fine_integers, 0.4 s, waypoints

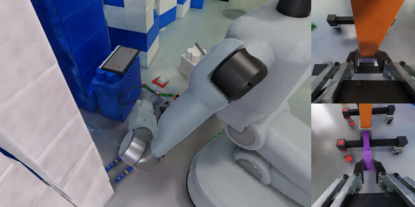R 286 -177 85, 10 68 -72, 99 -14 0, 18. L 312 6 79, -10 -70 -71, -99 14 0, 34. Camera -143 566 1000, 50 -44 -75, -66 -75 0
28591,-17671,8483,-19141,-16680,-7684,1801,31150,584,7905,16177,-18599,6692,3414

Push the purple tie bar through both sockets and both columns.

28742,-16645,8483,-19139,-16688,-7683,48,31135,579,7905,16176,-18597,6689,0
